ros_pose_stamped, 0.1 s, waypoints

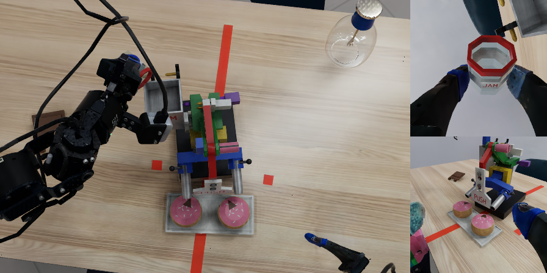R 128 -142 159, 59 81 3, 81 -59 -1, 90. L 381 132 229, 87 -14 -47, -41 33 -85, 38. Camera 60 -25 895, 32 4 -95, 12 -99 0
right_pose: {position: {x: 0.1278, y: -0.1422, z: 0.1587}, orientation: {x: -0.623, y: -0.314, z: -0.637, w: 0.328}}
right_gripper: {position: 0.0897}
left_pose: {position: {x: 0.3810, y: 0.1324, z: 0.2294}, orientation: {x: -0.464, y: 0.722, z: -0.343, w: 0.381}}
left_gripper: {position: 0.0380}

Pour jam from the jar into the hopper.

right_pose: {position: {x: 0.1282, y: -0.1424, z: 0.1591}, orientation: {x: -0.623, y: -0.313, z: -0.638, w: 0.328}}
right_gripper: {position: 0.0908}
left_pose: {position: {x: 0.3798, y: 0.1548, z: 0.2186}, orientation: {x: -0.518, y: 0.696, z: -0.368, w: 0.334}}
left_gripper: {position: 0.0242}
